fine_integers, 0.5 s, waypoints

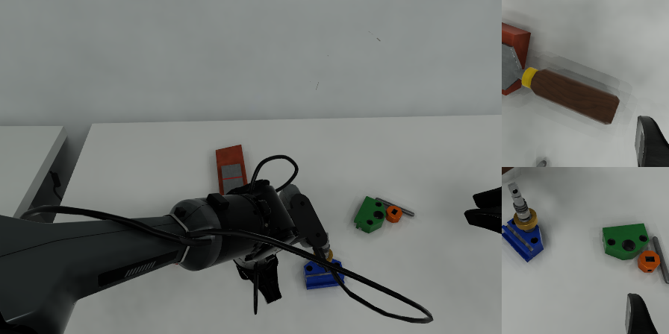R 313 -258 161, 50 58 -64, 76 -65 0, 27. L 310 46 62, 32 6 -95, -88 -36 -32, 15. Camera 25 29 580, 67 2 -74, -2 -100 -5
31318,-25846,16144,-23263,-10743,-10895,2685,30987,4619,6234,-23874,16258,-3457,1540

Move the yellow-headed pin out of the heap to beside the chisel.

31307,-25826,16132,-23252,-10765,-10908,2624,32897,12158,5641,-16791,21323,-543,1480
